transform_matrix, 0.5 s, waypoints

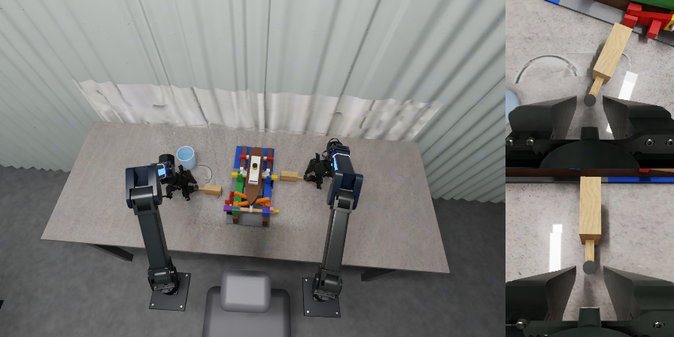R 494 -252 44, 2 49 -87, 100 -5 0, 35. L 419 253 51, 18 -46 -87, -94 -34 -1, 35. Camera -82 -27 1173, 47 2 -88, 4 -100 0
right matrix: 0.039 0.999 0.024 0.494 0.868 -0.045 0.495 -0.252 0.495 0.002 -0.869 0.044; gripper: 0.035
left matrix: 0.290 -0.941 0.176 0.419 -0.820 -0.339 -0.461 0.253 0.493 -0.011 -0.870 0.051; gripper: 0.035

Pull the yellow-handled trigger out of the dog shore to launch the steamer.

right matrix: -0.250 0.968 0.023 0.478 0.830 0.202 0.519 -0.263 0.498 0.149 -0.854 0.090; gripper: 0.036
left matrix: 0.066 -0.975 0.213 0.408 -0.907 -0.148 -0.395 0.264 0.416 -0.168 -0.894 0.126; gripper: 0.036
